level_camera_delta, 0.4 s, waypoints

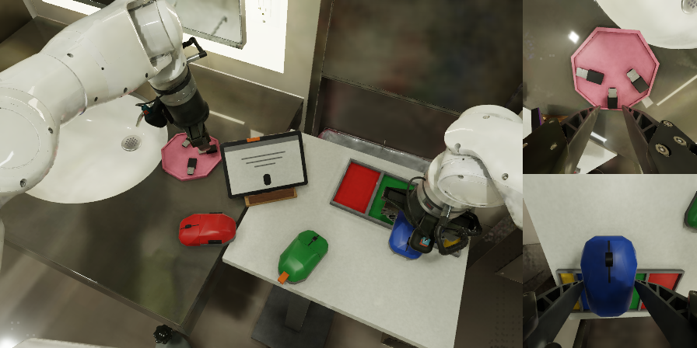R 278 636 320, 8 98 18, -90 -1 43, 62. L -121 659 542, 20 98 6, -28 0 96, 37. Camera 705, 0 83 57, 100 0 0

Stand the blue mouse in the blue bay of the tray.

R551491543500502498459 L500500500500500500499
